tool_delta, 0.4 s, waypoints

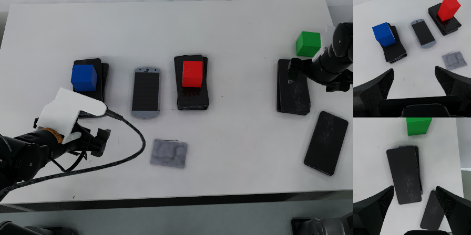R 334 651 376, 5 99 17, 97 -1 -25, 92. L -190 610 238, 20 83 53, 94 0 -35, 93. Camera 728, 1 92 40, 100 -1 0

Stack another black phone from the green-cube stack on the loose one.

R515484494501502497501 L500500500500500500501
